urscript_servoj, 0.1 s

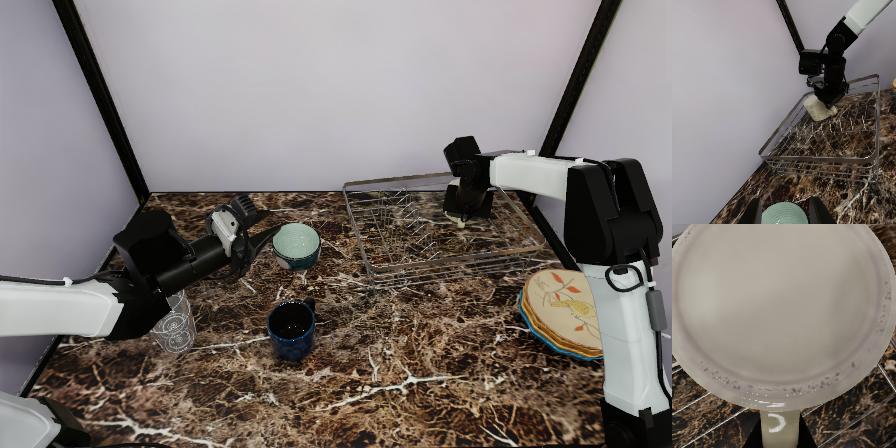R joints 17 130 106 -39 20 31, 540 -308 82, 50 -22 -84, -36 -93 3, 15. L joints -36 77 29 50 14 26, 304 126 258, 64 -77 3, -68 -59 -44, 31. Camera -179 20 667, 76 -1 -65, -1 -100 0
servoj([0.2914, 2.2694, 1.8488, -0.6770, 0.3503, 0.5438]) # right
rq_move(214) # right
servoj([-0.6295, 1.3423, 0.5138, 0.8720, 0.2396, 0.4579]) # left
rq_move(170) # left

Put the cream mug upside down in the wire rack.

servoj([0.2941, 2.2381, 1.7870, -0.6065, 0.3414, 0.5413]) # right
rq_move(255) # right
rq_move(167) # left
